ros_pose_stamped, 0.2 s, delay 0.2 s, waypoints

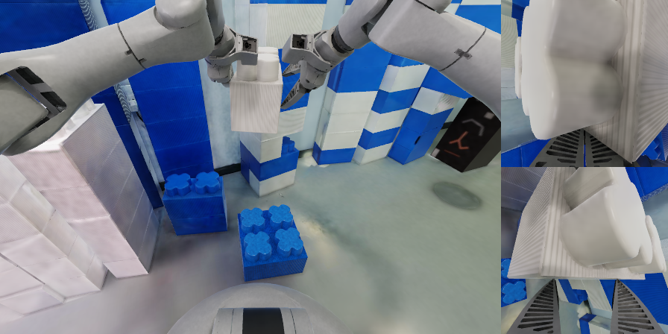R 708 -84 841, 68 34 -65, 70 -8 70, 99. L 724 87 857, 76 -8 -64, -64 3 -77, 0. Base. Camera 45 26 1052, 78 0 -62, 0 -100 0
right_pose: {position: {x: 0.7078, y: -0.0839, z: 0.8414}, orientation: {x: 0.621, y: 0.661, z: 0.395, w: 0.147}}
right_gripper: {position: 0.0995}
left_pose: {position: {x: 0.7236, y: 0.0873, z: 0.8568}, orientation: {x: -0.618, y: 0.662, z: -0.320, w: 0.279}}
left_gripper: {position: 0.0000}
base: {forward: 0.0000, left: 0.0000, turn_left: 0.000}

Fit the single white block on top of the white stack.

right_pose: {position: {x: 0.7150, y: -0.0835, z: 0.9021}, orientation: {x: 0.601, y: 0.681, z: 0.395, w: 0.138}}
right_gripper: {position: 0.0996}
left_pose: {position: {x: 0.7306, y: 0.0877, z: 0.9179}, orientation: {x: -0.619, y: 0.663, z: -0.317, w: 0.279}}
base: {forward: -0.0002, left: 0.0000, turn_left: -0.001}
